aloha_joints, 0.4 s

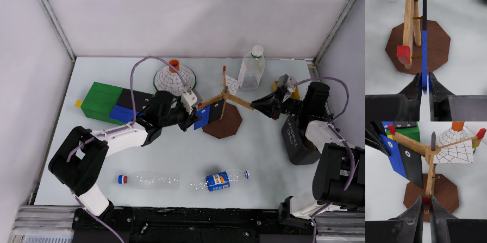R joints -10 87 47 15 -75 -23, 361 -206 201, 40 91 -11, 92 -40 0, 9. L joints -35 95 51 22 24 9, 341 -13 150, 46 -82 -33, -87 -49 0, 5. Camera -180 27 983, 51 2 -86, 2 -100 -1
[-0.607, 1.661, 0.891, 0.385, 0.418, 0.158, 0.05, -0.174, 1.525, 0.824, 0.270, -1.309, -0.404, 0.10]

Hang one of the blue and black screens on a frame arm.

[-0.593, 1.673, 0.904, 0.382, 0.430, 0.164, 0.00, -0.174, 1.525, 0.824, 0.270, -1.309, -0.404, 0.00]
